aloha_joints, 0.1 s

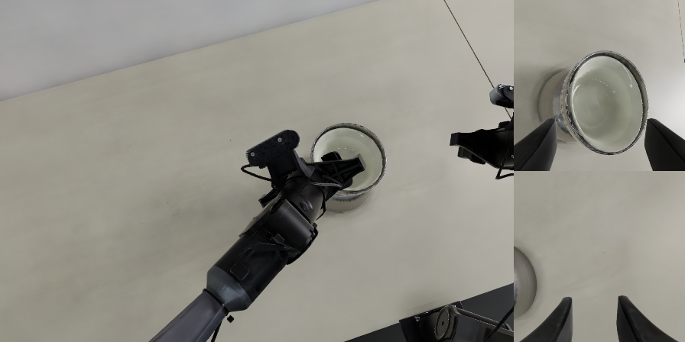R joints -35 84 -57 18 56 -19, 270 -433 162, 34 8 -94, -42 -88 -22, 29. L joints -59 112 -98 15 38 -73, 307 -152 222, 47 -50 -73, -5 -84 54, 60. Camera 110 16 884, 32 -10 -94, -31 -95 0
[-1.024, 1.950, -1.706, 0.255, 0.666, -1.274, 0.61, -0.619, 1.465, -0.996, 0.316, 0.982, -0.333, 0.30]

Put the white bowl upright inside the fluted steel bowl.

[-1.025, 1.947, -1.697, 0.259, 0.685, -1.271, 0.61, -0.619, 1.465, -0.996, 0.316, 0.982, -0.333, 0.31]
